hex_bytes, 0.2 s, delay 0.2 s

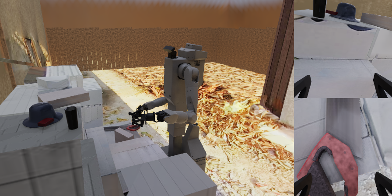R -177 1098 2132, -50 86 -5, -9 1 100, 89. L -100 622 1270, -99 1 -15, -15 -19 97, 89. Base. Camera 1193, 0 34 94, 100 0 0

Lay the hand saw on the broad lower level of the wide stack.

80080080080080080001F8008008008008008000308777D97FD
